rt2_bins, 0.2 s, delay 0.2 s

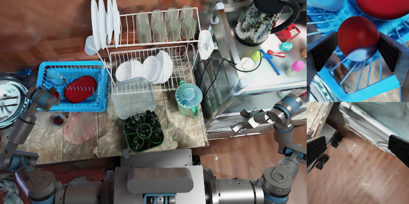R 328 -418 191, 21 1 -98, 60 -79 12, 92. L 522 577 108, 33 17 -93, -64 -68 -35, 58. Camera 32 12 1321, 34 0 -94, -2 -100 -1

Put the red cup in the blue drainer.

0 128 128 128 128 128 128 134 128 128 128 128 128 128 63
